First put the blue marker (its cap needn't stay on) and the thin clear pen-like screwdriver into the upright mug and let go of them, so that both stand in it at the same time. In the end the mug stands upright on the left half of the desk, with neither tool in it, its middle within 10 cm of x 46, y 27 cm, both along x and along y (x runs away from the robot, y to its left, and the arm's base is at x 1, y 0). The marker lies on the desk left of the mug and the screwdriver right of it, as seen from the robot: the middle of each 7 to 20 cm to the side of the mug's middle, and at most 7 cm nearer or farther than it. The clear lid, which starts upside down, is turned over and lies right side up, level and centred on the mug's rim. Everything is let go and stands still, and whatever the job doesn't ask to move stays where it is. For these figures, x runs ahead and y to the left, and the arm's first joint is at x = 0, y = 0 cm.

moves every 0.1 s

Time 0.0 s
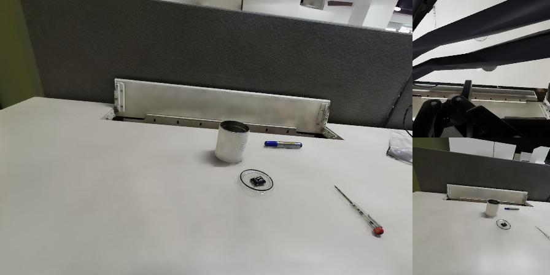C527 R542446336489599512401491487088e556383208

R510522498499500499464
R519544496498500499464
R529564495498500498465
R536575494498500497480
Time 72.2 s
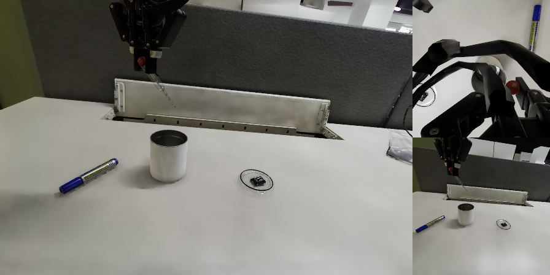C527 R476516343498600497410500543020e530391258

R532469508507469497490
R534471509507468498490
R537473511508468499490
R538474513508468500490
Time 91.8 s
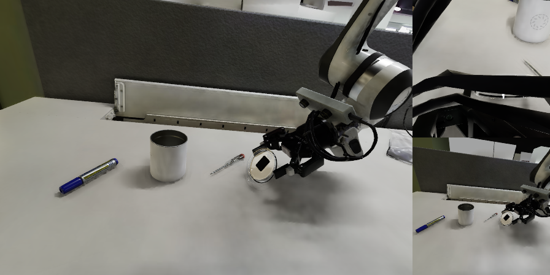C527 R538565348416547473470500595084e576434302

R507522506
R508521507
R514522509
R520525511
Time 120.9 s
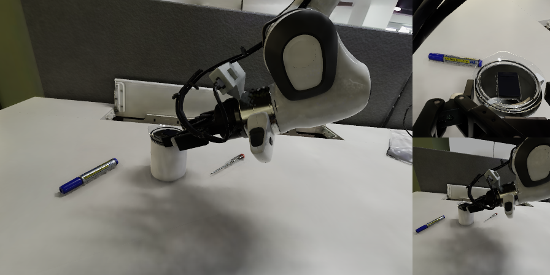C527 R485552353416546529533499594083e562415295

R503499502
R503499501
R503499501
R503500500
R502499500
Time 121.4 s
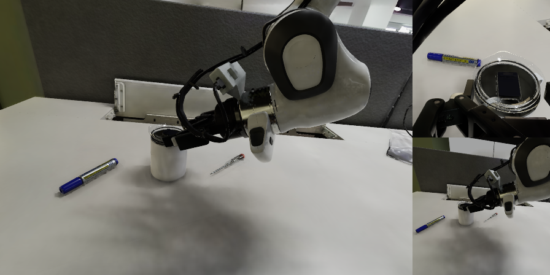C527 R486553354416546530533499594083e562415295

hold
hold
hold
R500499500500500500514
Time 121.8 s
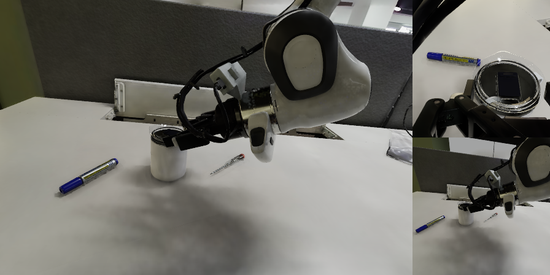C527 R486553354416546530533499594083e562415295

hold
hold
hold
hold
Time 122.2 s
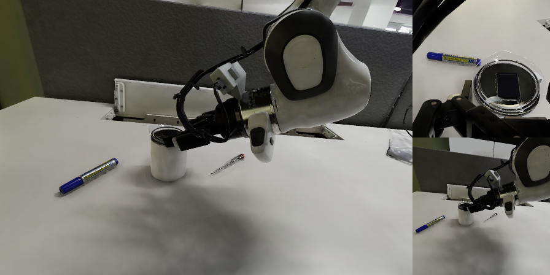C527 R486553354417546530533499594087e562415294

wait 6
R511493496
R520488493
R524485490
R532475483
R536466478
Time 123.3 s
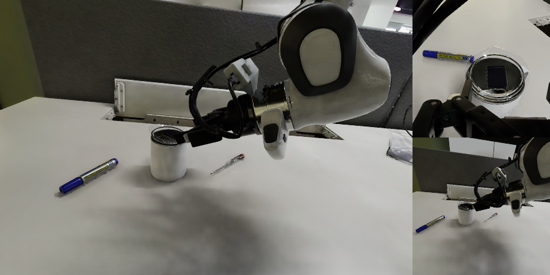C527 R493549354418546533536498593087e565412292

R528470478499497501500
R517478480498497501500
R506487483498496501500
R498494484497495501500
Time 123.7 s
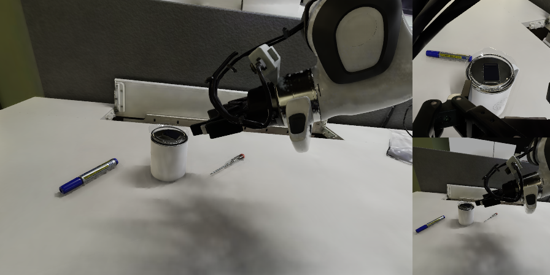C527 R499543352418546534537496593087e567406286

R496498487497495501500
R497499488497496501500
R498499491498497501500
R499498494
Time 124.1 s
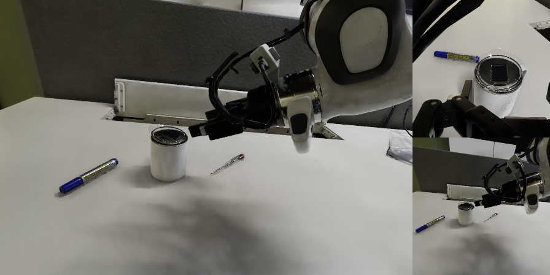C527 R498543350416545531534499594087e567406286

R501498497
R501498500
hold
hold
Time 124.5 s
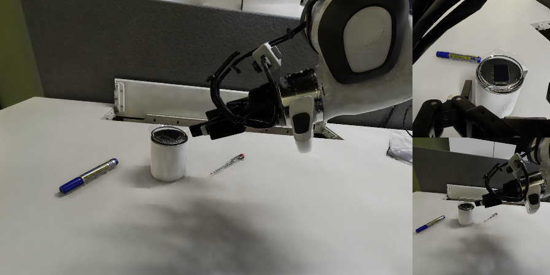C527 R499543349416545530533499594087e567405286

hold
hold
hold
hold
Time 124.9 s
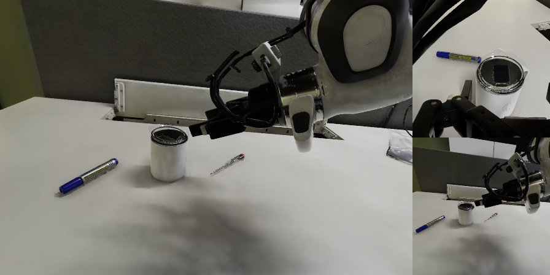C527 R498543349416545530533499594087e567405286

hold
hold
hold
hold
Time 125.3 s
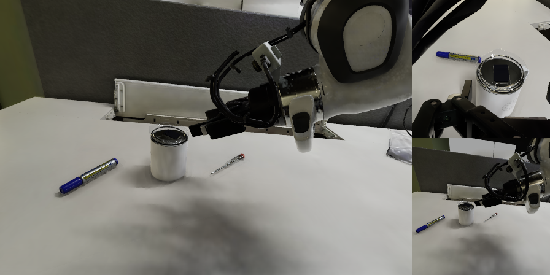C527 R499543349416545530533499594087e566405286

hold
hold
hold
hold
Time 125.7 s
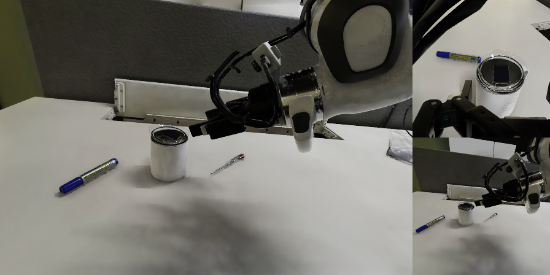C527 R499543349416545530533499594087e566405286

hold
hold
hold
hold
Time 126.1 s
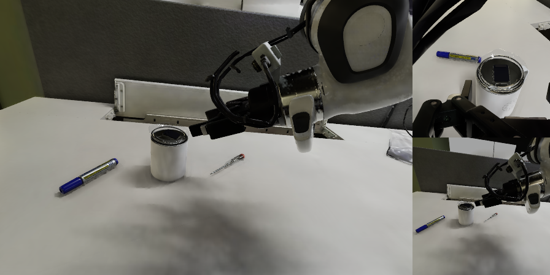C527 R499543349416545530533499594087e566405286

done
